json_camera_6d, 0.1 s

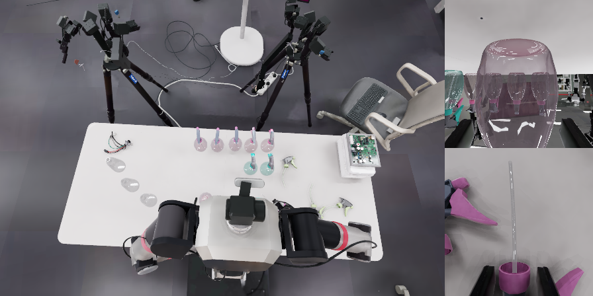R 319 356 1320, -28 -12 95, 77 -62 15, 39. L -95 293 1273, 16 -70 70, -98 -17 6, 85. Camera 1386, 0 -32 -95
{"right": {"position": [0.319, 0.356, 1.320], "rotation": [-0.575, -0.774, -0.266, 0.768, -0.622, 0.150], "gripper": 0.039}, "left": {"position": [-0.095, 0.293, 1.273], "rotation": [-0.073, 0.697, 0.713, -0.984, -0.166, 0.061], "gripper": 0.085}}

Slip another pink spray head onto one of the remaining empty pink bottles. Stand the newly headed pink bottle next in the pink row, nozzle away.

{"right": {"position": [0.317, 0.356, 1.323], "rotation": [-0.575, -0.773, -0.268, 0.767, -0.623, 0.151], "gripper": 0.038}, "left": {"position": [-0.094, 0.287, 1.278], "rotation": [-0.075, 0.695, 0.715, -0.984, -0.168, 0.060], "gripper": 0.085}}
